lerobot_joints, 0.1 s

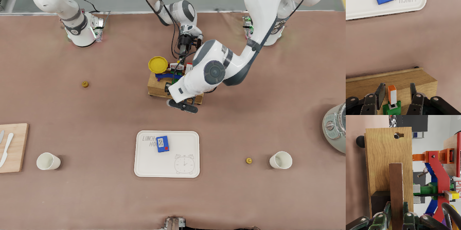R joints 80 55 15 -96 -89 74 63, 251 34 94, 98 -17 1, -1 0 100, 18. L joints -39 27 -5 -98 -28 128 -15, 447 3 177, -21 -35 -91, -14 -91 38, 40. Camera 852 20 1050, -33 -2 -94, -1 100 -2
{"right_j1.pos": 79.7, "right_j2.pos": 54.6, "right_j3.pos": 15.0, "right_j4.pos": -95.7, "right_j5.pos": -88.8, "right_j6.pos": 74.0, "right_j7.pos": 63.0, "right_grip.pos": 22, "left_j1.pos": -38.9, "left_j2.pos": 26.9, "left_j3.pos": -5.0, "left_j4.pos": -98.2, "left_j5.pos": -27.9, "left_j6.pos": 127.5, "left_j7.pos": -14.9, "left_grip.pos": 47}

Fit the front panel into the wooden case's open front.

{"right_j1.pos": 79.3, "right_j2.pos": 54.6, "right_j3.pos": 14.9, "right_j4.pos": -95.9, "right_j5.pos": -89.1, "right_j6.pos": 74.3, "right_j7.pos": 63.1, "right_grip.pos": 0, "left_j1.pos": -38.9, "left_j2.pos": 26.9, "left_j3.pos": -5.0, "left_j4.pos": -98.2, "left_j5.pos": -27.9, "left_j6.pos": 127.5, "left_j7.pos": -14.9, "left_grip.pos": 47}
